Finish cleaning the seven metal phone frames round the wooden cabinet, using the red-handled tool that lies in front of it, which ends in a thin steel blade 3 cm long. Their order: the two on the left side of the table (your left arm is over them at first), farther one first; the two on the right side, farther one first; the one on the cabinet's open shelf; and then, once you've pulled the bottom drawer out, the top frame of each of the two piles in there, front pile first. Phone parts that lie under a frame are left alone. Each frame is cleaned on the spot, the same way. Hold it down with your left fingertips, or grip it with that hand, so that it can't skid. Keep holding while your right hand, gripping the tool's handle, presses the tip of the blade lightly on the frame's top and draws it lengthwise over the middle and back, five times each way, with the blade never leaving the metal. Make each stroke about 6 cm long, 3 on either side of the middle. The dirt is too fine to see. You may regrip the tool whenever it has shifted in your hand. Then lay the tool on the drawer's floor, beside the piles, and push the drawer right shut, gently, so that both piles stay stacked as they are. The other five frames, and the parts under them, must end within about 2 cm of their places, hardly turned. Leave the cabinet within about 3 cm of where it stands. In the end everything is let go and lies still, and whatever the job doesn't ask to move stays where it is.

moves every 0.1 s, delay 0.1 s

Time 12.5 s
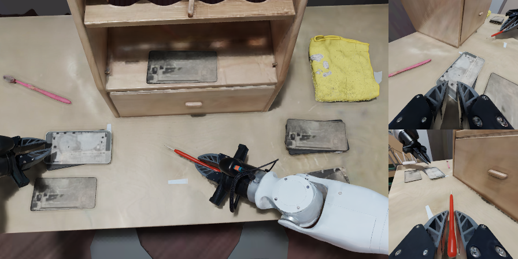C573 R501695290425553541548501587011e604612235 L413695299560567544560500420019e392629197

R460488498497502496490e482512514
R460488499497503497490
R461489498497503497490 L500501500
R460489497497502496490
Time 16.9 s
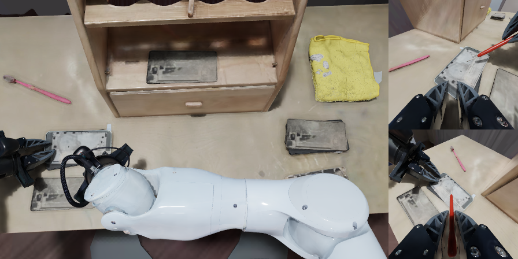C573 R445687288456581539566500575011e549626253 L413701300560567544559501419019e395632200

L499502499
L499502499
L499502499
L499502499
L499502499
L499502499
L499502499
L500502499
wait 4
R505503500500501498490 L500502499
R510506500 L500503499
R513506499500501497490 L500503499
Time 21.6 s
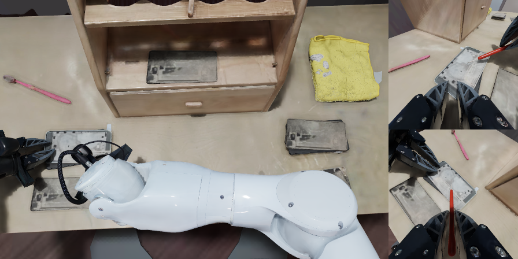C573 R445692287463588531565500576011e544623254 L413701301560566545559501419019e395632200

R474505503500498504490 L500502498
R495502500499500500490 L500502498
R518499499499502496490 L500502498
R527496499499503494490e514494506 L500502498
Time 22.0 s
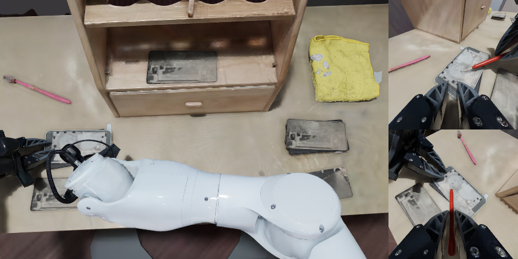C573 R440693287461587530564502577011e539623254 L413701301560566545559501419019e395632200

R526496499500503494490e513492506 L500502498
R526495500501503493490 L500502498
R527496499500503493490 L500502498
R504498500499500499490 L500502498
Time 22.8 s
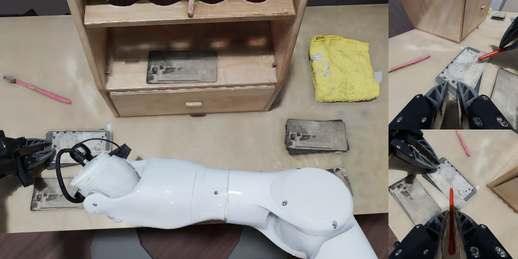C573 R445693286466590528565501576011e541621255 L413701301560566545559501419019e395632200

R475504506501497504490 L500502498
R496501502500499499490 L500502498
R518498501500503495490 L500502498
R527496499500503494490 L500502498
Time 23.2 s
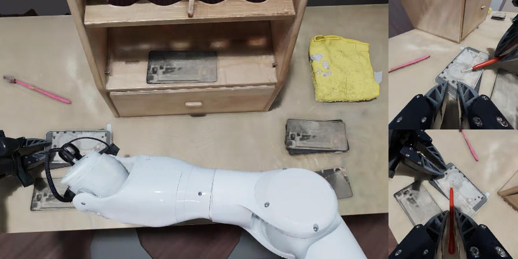C573 R440694287464589527564502577011e537620255 L413701301560566545559501419019e395632200

R526495498499503494490 L500502498
R526495498499503493490 L500502498
R526495499500503493490 L500502498
R504498501500500499490e501491504 L500502498
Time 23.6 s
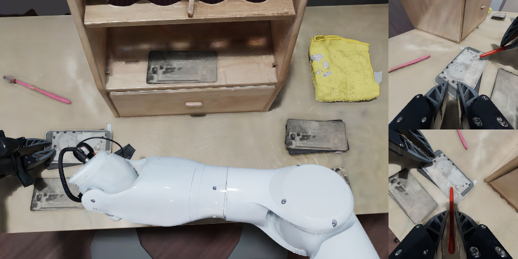C573 R451693286474593527567497574011e541619256 L413701301560566545559501419019e395632200

R483501503500498504490e490492502 L500502498
R475502505501497505490 L500502498
R474504504500497505490 L500502498
R474505504499497505490 L500502498
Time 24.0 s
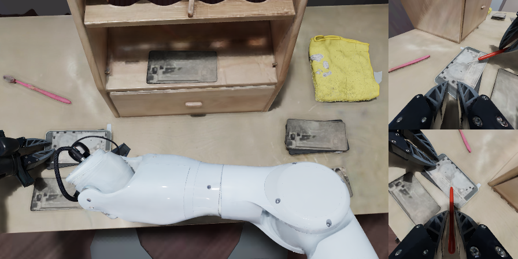C573 R445694286469592526565500576011e539617256 L413701301560566545559501419019e395632200

R474505503500498505490 L500502498
R497501501500500500490 L500502498
R518499498499502495490 L500502498
R527496499499503493490 L500502498
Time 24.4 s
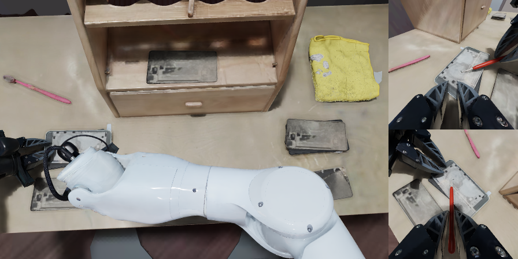C573 R440695286467591524564503577011e535617255 L413701301560566545559501419019e395632200

R526495499500503493490 L500502498
R527495499500503493490e511489507 L500502498
R527495499500503493490e511487507 L500502498
R520496502501501495490 L500502498
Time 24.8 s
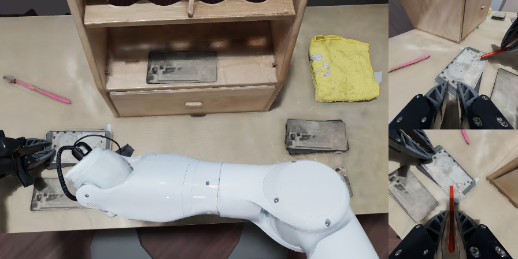C573 R451694285477594524567497574011e539616257 L413701301560566545559501419019e395632200

R507490501 L500502498
R502485501 L500502498
R499486502 L500502498
R500488502e500486504 L500495498
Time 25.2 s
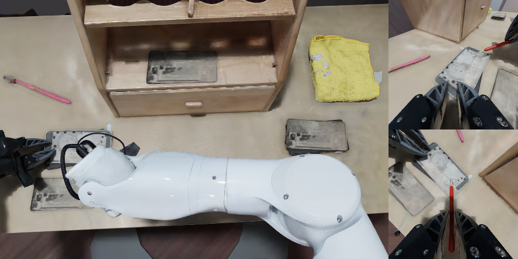C573 R455691285480595525568495574011e541612259 L413701301560566545559501419019e395632200

R500488501e500484505 L500488498
R501491503 L500486500
R500496502 L502485503
L502486503
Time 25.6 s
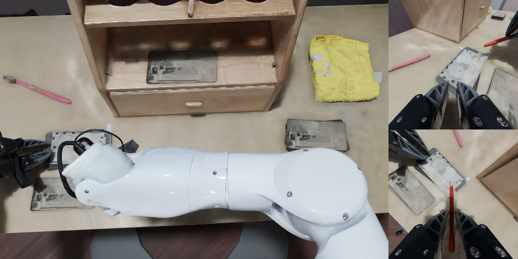C573 R455687286480595525568495574011e542609260 L412699299559568543559500419019e394631199

L502488503
L502491503
Re498493502 L502494503
Re498493502 L502494503
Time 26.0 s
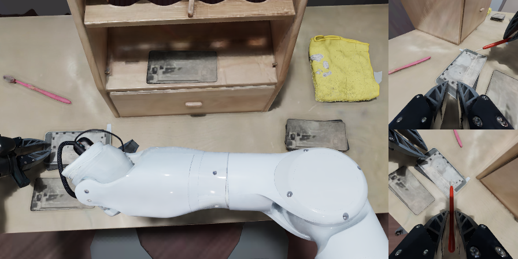C573 R455687286480595525568495573011e542608260 L412697299559568543559500419019e393630198

L502494503
L502494503
L501495502
L501496502
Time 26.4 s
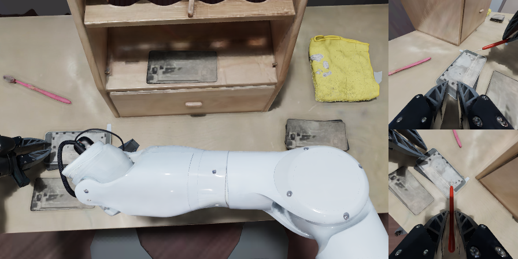C573 R455687286480595525568495573011e541607260 L413697300560567544559500419019e393630198

L500498501
hold
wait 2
R503502498502500502490 L499500496
R507504496504500505490 L499499492
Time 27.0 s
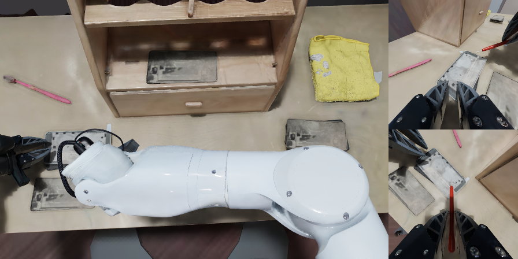C573 R455687286479594526568495573011e543607260 L413696300560567544559500419019e393630198

R516509492507499510490 L497500484
R521511489510498513490 L497500479
R525514485511498514490 L496500475
R524514484511498514490 L496500474
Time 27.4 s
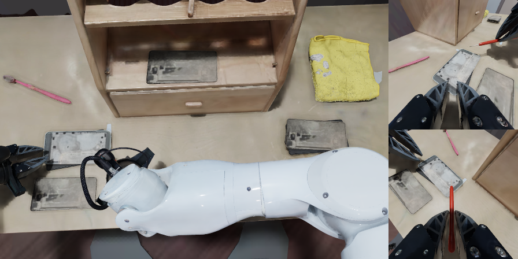C573 R460689285464586537567496574011e556611260 L412695293560567544559500419019e391627192

R525516483510498514490 L496501475
R525517483510498515490 L496501476
R525520484510498514490 L497501477
R524522485509498512490 L497502478
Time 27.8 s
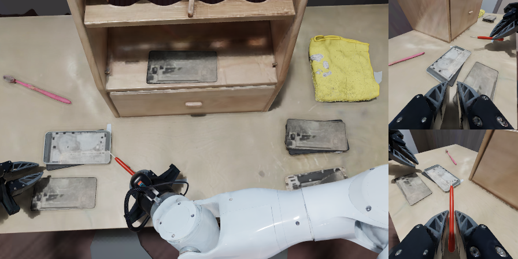C573 R468693280445567549566499575011e573617254 L410695284560567544559501419019e388622184

R518522489507499509490e520520480 L498503481
R512521493505500507490e512520483 L497503483
R507519498506501507490 L497503486
R507520498507501507490 L498503487
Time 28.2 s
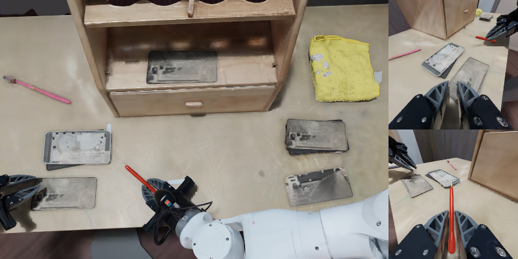C573 R472698277434551555564500577011e580623248 L409695277560567544559500419019e387619179

R506517497505501505490 L498503489
R505513497504500504490 L498503490
R503507498502500502490 L499502493
R503506498 L500501495
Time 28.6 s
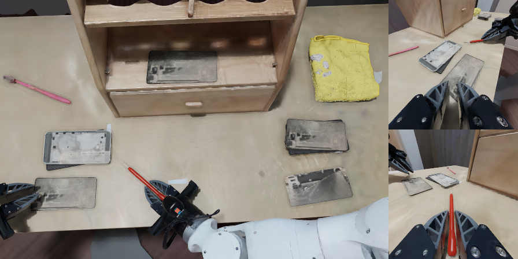C573 R473702277430540559565500576011e580628245 L408696272560567544559500419019e387617176

R502499498 L500501497
R501494498 L500501497
R495486496498500497490 L500501498
R489480496497500495490 L500502498
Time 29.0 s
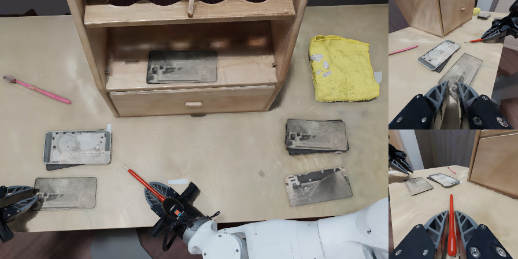C573 R473701276431542558565500576011e580628245 L408696271560567544559500419019e387617175

R478478492495499494490 L500501498
R471481488494498493490e484500508 L499502498
R468483486493498493490e478504508 L500501499
R468485486492499493490 L500501498
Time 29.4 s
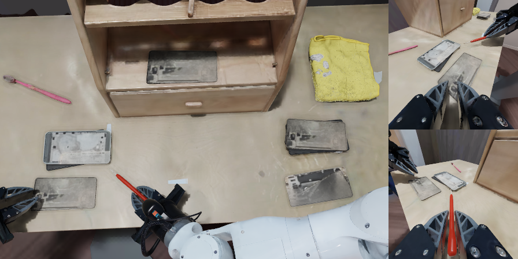C573 R465695272436554554563499577011e575626249 L408697271560567544559501419019e387617174

R467485486493498492490 L500501498
R467485487493498492490
R469486489494499492490
R474488492495499493490 L500501500
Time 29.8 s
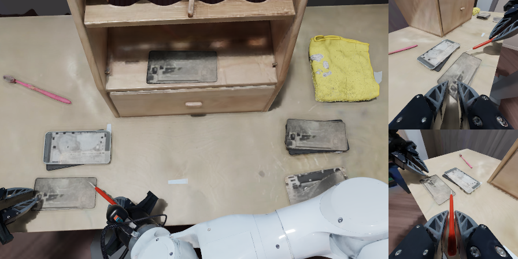C573 R453691265443568545562500579011e563626252 L408697270560567544559500419019e387616174

R479490494496499495490e477505500
R484493497497500496490e482505498
R487495496497500497490
R489496497498500497490 L500501499
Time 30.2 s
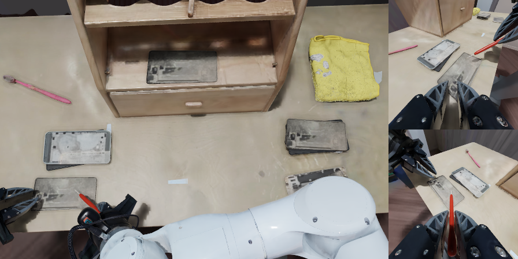C573 R445687261447575540560500580011e554627253 L408697270560567544559500419019e387617174

R492497499498500498490
R493497499498500498490
R496498500
R495497500500500499490
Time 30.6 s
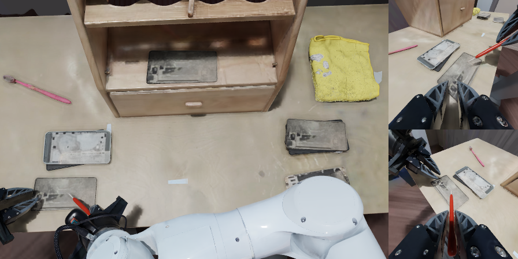C573 R442686260450578537560500580011e549627253 L408697270560567544559500419019e387617174

R495498500499500498490
R494497499498500498490
R496498501
R499499502
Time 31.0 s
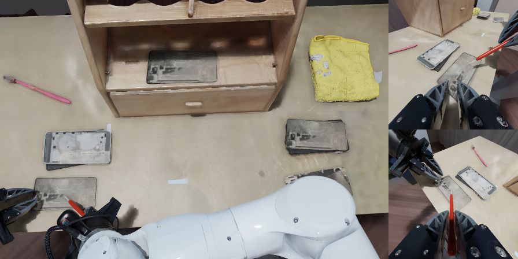C573 R440685259451580536559501580011e546626253 L408697270560567544559500419019e387617174

R501500502
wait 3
R501502502 L500503501
R501504502500501499490 L500507502
R501505502 L499509503
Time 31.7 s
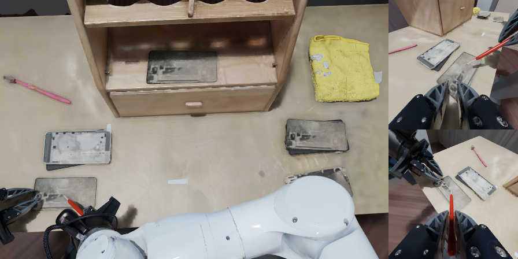C573 R440685259452580536560500580011e546626253 L408698270560567544559500419019e387617174

R500505501 L499508503
R500504500 L500507502
R499503500500500499490 L501506501500501499500
R499504500 L500506501
